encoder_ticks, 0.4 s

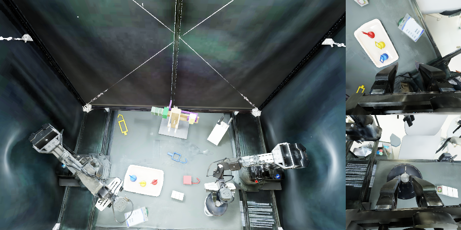R joints 1 -14 52 59 65 -124, -172 -245 127, -78 0 -62, -2 100 3, 24. L joints -39 -26 42 2 62 -8, -148 274 146, -11 -18 -98, -85 53 0, 50. Camera -205 21 1227, 44 -2 -90, 1 -100 3
2059,1890,2637,2722,2791,640,24,1602,1749,2523,2070,2757,1952,50

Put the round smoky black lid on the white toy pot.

2058,1899,2644,2721,2795,643,17,1602,1749,2523,2070,2757,1952,50
